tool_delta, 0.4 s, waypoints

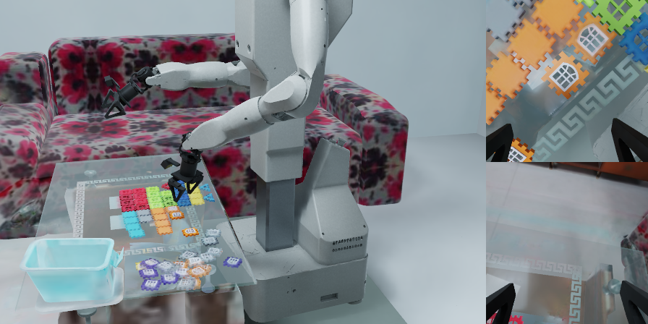R -538 557 2118, -79 59 -16, -33 -18 93, 89. L -214 787 1816, -22 97 12, 52 1 85, 82. Base. Camera 882, 0 34 94, 100 0 0

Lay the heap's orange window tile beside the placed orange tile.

done
